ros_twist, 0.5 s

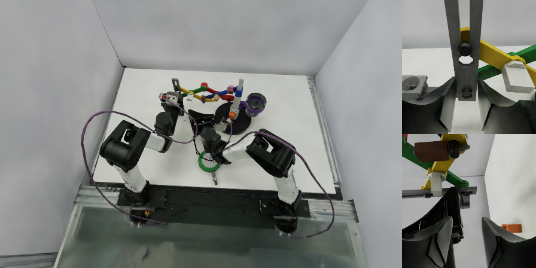R 354 112 142, 94 32 -8, -7 -4 -100, 42. L 428 181 172, 99 -11 12, -12 -99 5, 28. Camera -159 42 930, 47 3 -88, 6 -100 0

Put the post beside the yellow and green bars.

right_twist: {linear: {x: -0.049, y: -0.089, z: 0.008}, angular: {x: 0.02, y: -0.02, z: 0.06}}
right_gripper: {position: 0.042}
left_twist: {linear: {x: 0.001, y: 0.000, z: -0.003}, angular: {x: 0.01, y: 0.01, z: 0.00}}
left_gripper: {position: 0.050}
